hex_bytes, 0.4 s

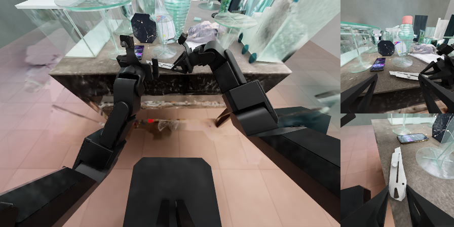R 26 292 445, -80 54 27, 30 -4 95, 38. L -100 212 378, 14 0 99, 99 0 -14, 91. Base. Camera 312, 1 86 51, 100 -1 0

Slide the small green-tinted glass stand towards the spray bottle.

7F17DC83981A7FD80BBAD7FD7FC7FE8067FF80414B800800800
